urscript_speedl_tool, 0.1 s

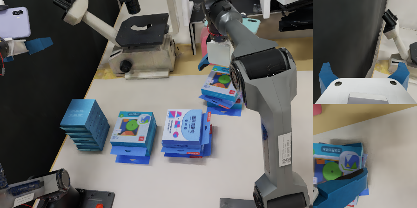R 80 666 685, 10 96 26, 90 3 -44, 128. L -494 438 693, -11 49 87, 99 -4 15, 128. Camera 761, -16 74 66, 98 21 0

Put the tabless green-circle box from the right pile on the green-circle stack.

speedl(in_tool([0.000, 0.000, 0.000, 0.00, 0.00, 0.00]), a=5) # right
rq_move(0) # right
speedl(in_tool([0.000, 0.000, 0.000, 0.00, 0.00, 0.00]), a=5) # left
rq_move(1) # left
